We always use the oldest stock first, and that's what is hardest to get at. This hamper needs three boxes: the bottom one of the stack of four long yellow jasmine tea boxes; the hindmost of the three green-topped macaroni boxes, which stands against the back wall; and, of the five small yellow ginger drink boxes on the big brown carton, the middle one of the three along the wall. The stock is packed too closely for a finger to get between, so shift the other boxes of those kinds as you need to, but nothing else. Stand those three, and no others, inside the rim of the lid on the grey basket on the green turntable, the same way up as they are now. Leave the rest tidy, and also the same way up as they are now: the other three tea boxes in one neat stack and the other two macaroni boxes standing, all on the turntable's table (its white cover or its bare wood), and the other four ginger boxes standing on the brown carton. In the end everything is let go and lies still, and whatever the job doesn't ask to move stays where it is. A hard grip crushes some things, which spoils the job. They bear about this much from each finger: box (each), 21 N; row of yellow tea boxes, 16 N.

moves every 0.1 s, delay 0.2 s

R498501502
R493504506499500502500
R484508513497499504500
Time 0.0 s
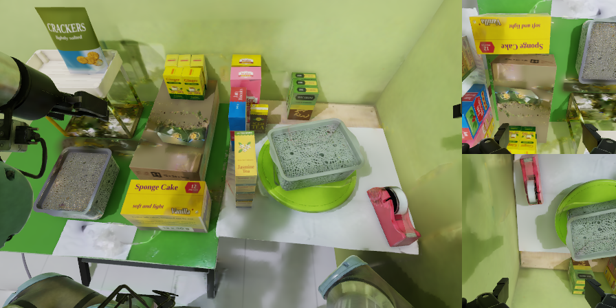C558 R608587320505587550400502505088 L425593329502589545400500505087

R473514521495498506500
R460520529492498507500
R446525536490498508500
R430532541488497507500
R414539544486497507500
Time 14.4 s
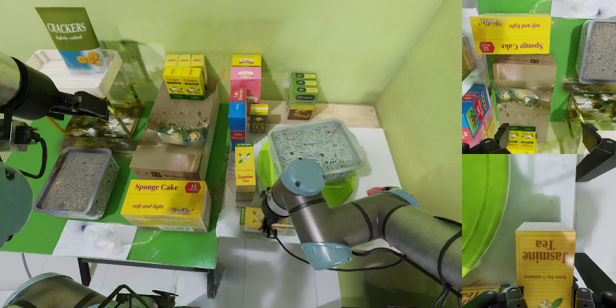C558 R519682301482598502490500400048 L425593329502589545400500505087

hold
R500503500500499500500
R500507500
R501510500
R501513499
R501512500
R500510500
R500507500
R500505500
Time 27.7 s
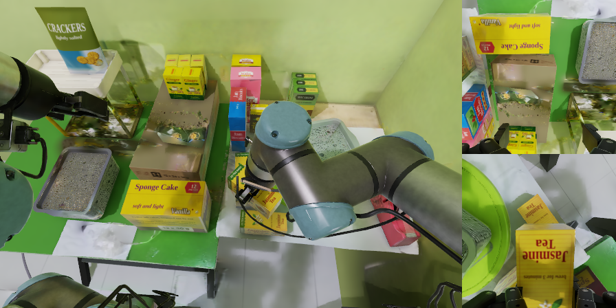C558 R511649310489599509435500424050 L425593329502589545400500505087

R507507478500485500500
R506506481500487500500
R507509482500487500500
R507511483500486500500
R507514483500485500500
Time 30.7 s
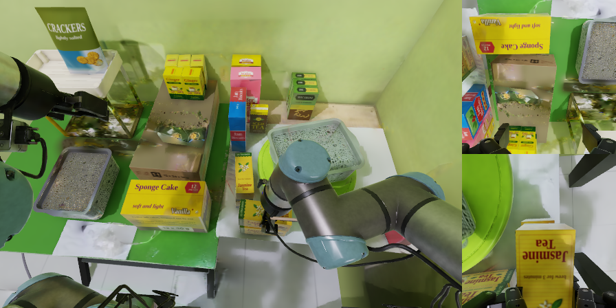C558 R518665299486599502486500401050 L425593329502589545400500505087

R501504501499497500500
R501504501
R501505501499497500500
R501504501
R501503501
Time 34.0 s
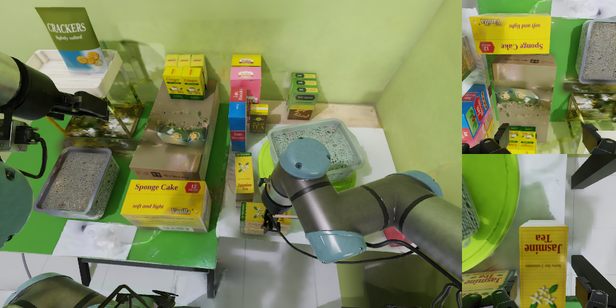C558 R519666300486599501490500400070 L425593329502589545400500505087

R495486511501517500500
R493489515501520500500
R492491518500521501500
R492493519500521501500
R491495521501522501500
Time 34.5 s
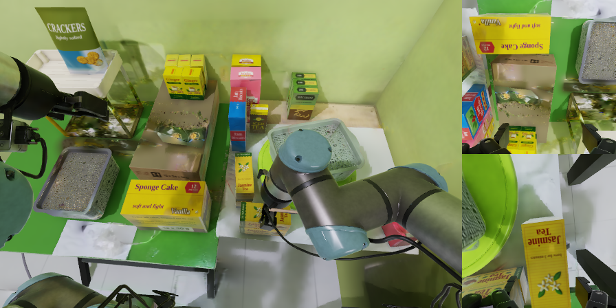C558 R518661303487599504477500403070 L425593329502589545400500505087

R491496522501522501500
R491497522501522500500
R490498523501523500500
R490499523501523500500
R490499524501523500500
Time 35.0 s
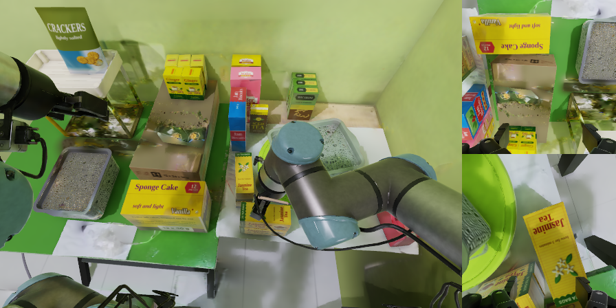C558 R516660309487599507455501410070 L425593329502589545400500505087

R492499519500518501500
R492500519500518501500
R492500519500518501500
R491500521501520500500
R491501522501521500500
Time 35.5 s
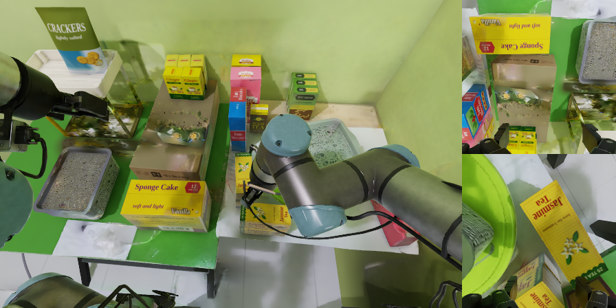C558 R513660315489599510436500423070 L425593329502589545400500505087

R490501523501522500500
R491501523501522500500
R493501518501517501500
R493501517500517501500
R493501516500516501500
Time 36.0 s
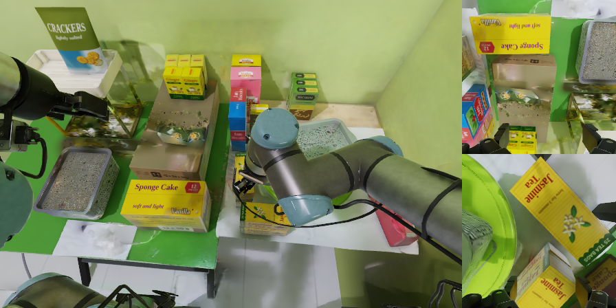C558 R511661321491599513422501438070 L425593329502589545400500505087

R493501515500517500500
R494501515501516500500
R494501514501516500500
R494500514501515500500
R495500513501514500500
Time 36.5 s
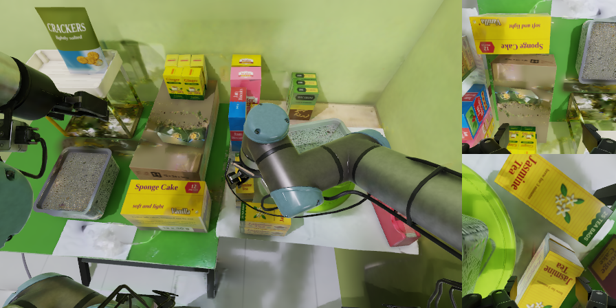C558 R509661326493599514411501454070 L425593329502589545400500505087

R495500512500513500500
R496500510500512500500
R496500509500511500500
R497500508500510500500
R497500507500510500500
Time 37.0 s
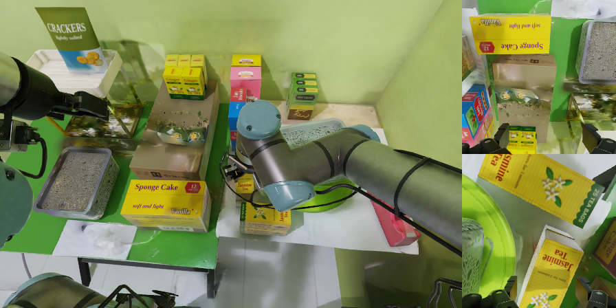C558 R507662329495599516406501467070 L425593329502589545400500505087

R497500506500509501500
R497500506500509501500
R497500506501508500500
R498500505501508500500
R498499505501507500500
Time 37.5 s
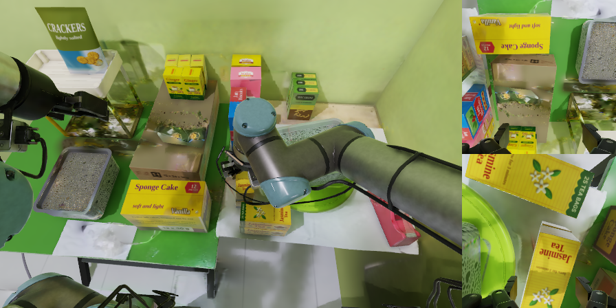C558 R507662331496599516403500475070 L425593329502589545400500505087

R498499505500507500500
R498499505500507500500
R498499505500508500500
R498499504500509500500
R498499504500510500500
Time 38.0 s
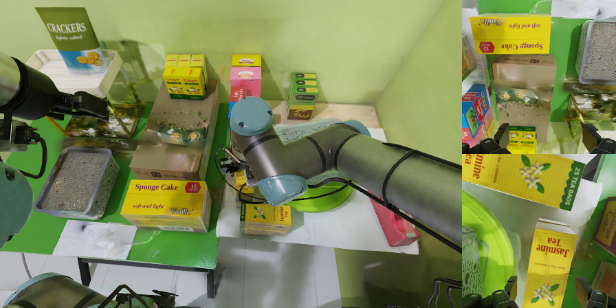C558 R506662332498599517401500483070 L425593329502589545400500505087

R498499504500510500500
R498500505500511500500
R498500505500511500500
R498500504501509500500
R499499503501506500500
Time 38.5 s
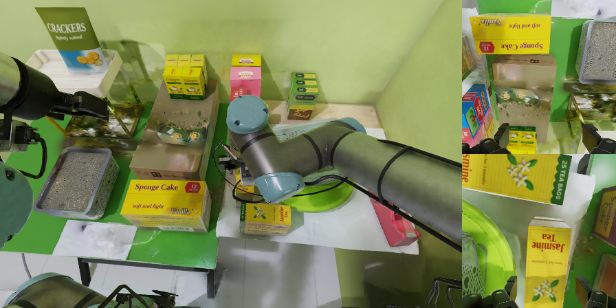C558 R506662333499599517400500493070 L425593329502589545400500505087

R499499502500503500500
R499499502
hold
hold
hold
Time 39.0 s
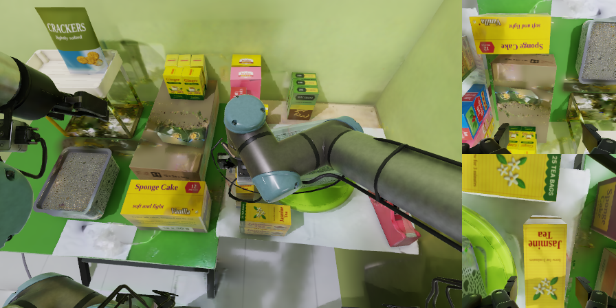C558 R505662334500599517400500499070 L425593329502589545400500505087

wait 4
R500504499
R501509499
R501513500
R501517499
R501519499
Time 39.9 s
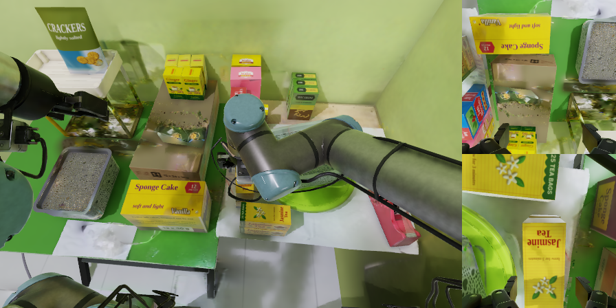C558 R505663334500599517400500499070 L425593329502589545400500505087

R501520499
R501520499
R501520499
R501517500
R501514500
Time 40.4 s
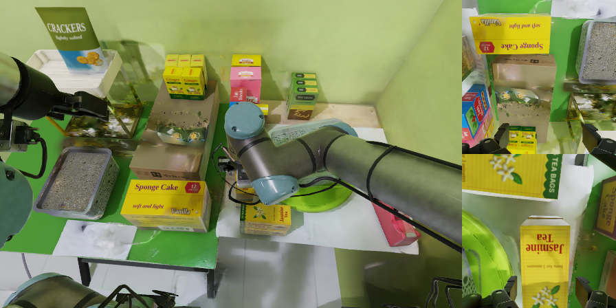C558 R505669334500599517400500499070 L425593329502589545400500505087

R501510500
R501507499
R501505499500499500480
R501503499500499500480
R501502499500499500480
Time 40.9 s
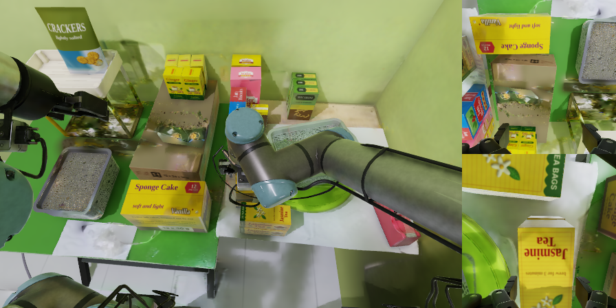C558 R505672334500599517400500499070 L425593329502589545400500505087

hold
R500501499500500500486
hold
hold
hold
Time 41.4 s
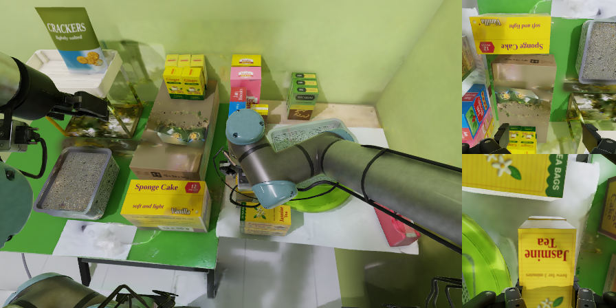C558 R505672334500599517400500499051 L425593329502589545400500505087

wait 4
R500494500
R500488500
R500482501
R500480502
R501478502501494501500
R503478501501487501500
R504478500501484501500
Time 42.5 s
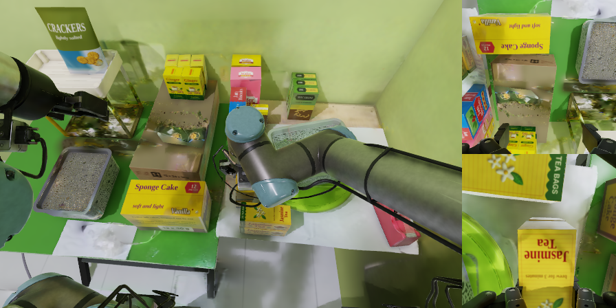C558 R505670334500599516400501499050 L425593329502589545400500505087

R506477500501480500500
R507477499501478500500
R507478498501478500500
R508477497500477500500
R508477496500477500500
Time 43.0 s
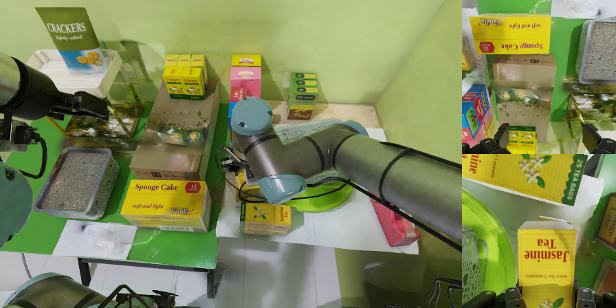C558 R507663333497599517402500482050 L425593329502589545400500505087

R508478495500477500500
R508479493500477501500
R508480490501477501500
R508481488501477501500
R509485484501478500500
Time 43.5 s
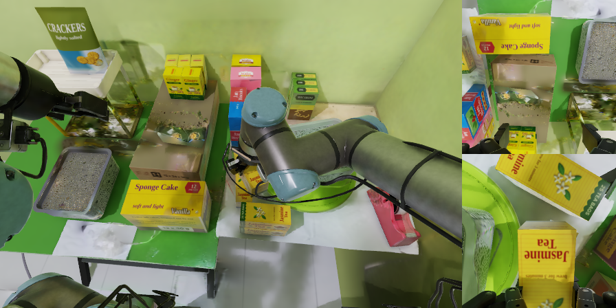C558 R509657332493599515409500459050 L425593329502589545400500505087

R508488482500478500500
R508491480500479500500
R507494482500483500500
R506495481500483500500
R506496480500483500500
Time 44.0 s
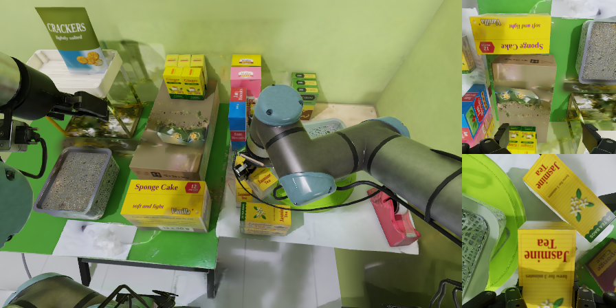C558 R512653327490599513421500439050 L425593329502589545400500505087

R506497479500482501500
R506498481501483501500
R506498481501483501500
R506498480501482500500
R506498479500481500500
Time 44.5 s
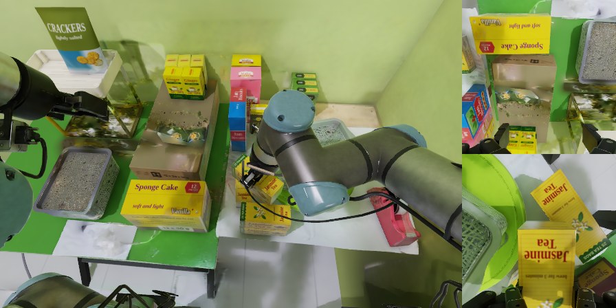C558 R513652321487599511433500426050 L425593329502589545400500505087

R505499482500483500500
R505499481500483500500
R505499482500483500500
R505499481500483500500
R505499482501484501500
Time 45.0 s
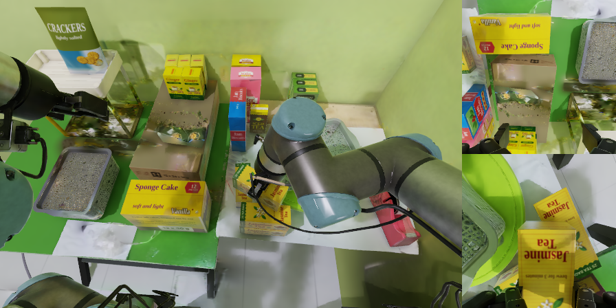C558 R515652315486599509448500415050 L425593329502589545400500505087

R505499483501485501500
R505499485501486501500
R504499486500487500500
R504499487500488500500
R503499489500489500500
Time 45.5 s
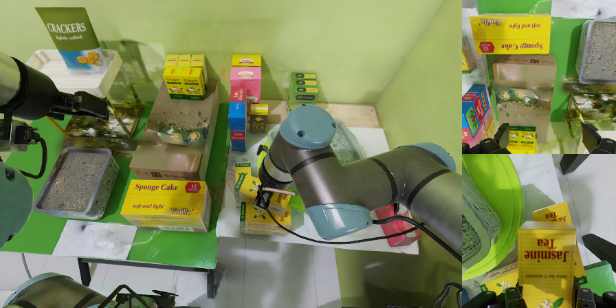C558 R516652309484598506462500407050 L425593329502589545400500505087

R503499490500490500500
R503499491500491500500
R502499492500492500500
R502499493501493500500
R502499494501494500500
